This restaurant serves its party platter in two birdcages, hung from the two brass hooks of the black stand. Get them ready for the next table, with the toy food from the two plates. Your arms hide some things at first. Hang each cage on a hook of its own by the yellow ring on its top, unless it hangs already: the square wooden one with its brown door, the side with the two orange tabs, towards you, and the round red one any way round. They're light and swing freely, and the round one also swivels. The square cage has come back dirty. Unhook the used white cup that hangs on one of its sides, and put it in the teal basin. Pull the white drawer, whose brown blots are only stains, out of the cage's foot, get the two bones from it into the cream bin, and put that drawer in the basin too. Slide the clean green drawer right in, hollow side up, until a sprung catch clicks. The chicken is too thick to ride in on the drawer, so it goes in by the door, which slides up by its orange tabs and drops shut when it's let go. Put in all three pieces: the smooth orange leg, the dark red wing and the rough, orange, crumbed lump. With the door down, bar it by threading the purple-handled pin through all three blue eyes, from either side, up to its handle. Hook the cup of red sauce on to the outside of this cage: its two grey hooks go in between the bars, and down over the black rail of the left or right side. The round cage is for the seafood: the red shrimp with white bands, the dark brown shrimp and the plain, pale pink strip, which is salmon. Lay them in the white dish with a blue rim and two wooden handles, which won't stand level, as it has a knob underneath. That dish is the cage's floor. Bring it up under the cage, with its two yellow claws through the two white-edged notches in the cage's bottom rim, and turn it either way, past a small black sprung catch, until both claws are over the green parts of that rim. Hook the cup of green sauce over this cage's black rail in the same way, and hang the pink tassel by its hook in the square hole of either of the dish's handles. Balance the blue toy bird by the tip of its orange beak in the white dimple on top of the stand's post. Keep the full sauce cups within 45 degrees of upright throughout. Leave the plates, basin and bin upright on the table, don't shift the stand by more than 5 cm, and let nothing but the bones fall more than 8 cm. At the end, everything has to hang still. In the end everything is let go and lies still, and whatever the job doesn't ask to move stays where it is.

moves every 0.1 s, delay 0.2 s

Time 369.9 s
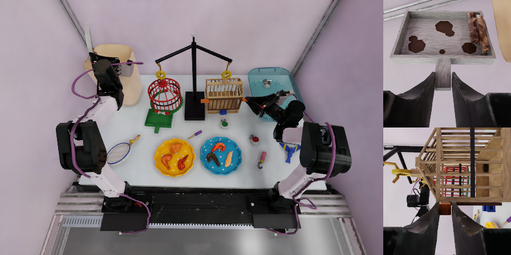C559 R555661383437498578500600503014 L393624412456496590470595490020

L504505514500506508490
L505506514501506505490
L505507514501507504490
L505508514501507503490
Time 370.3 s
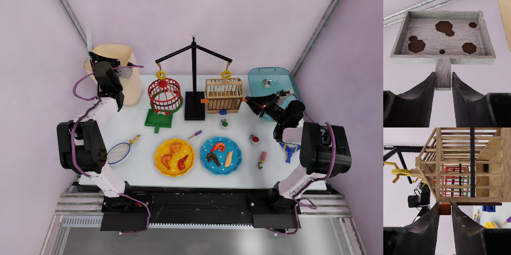C559 R555661383437498578500600503014 L393624412456493590462592488020

L505508514501507503490
L505508513501506502490
L505504509501505501490
L505498504501504501490
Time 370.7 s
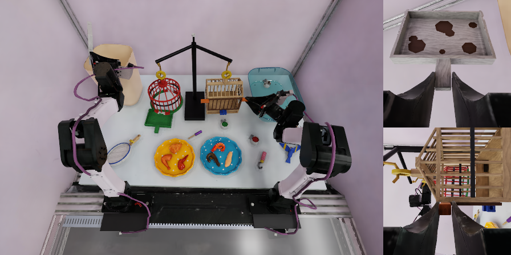C559 R555661383437498578500600503014 L393625413458492590460591489020

L503494501
L501495499
L499496498
L498497498
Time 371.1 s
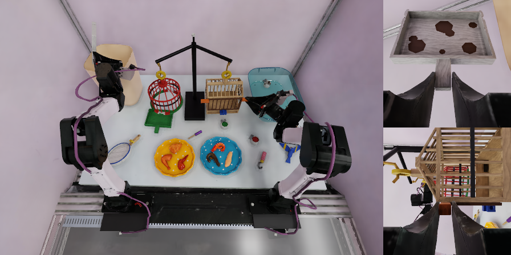C559 R555661383437498578500600503014 L395627416462492592459591491020

L498497498
L499497498
L499497498
L499497498
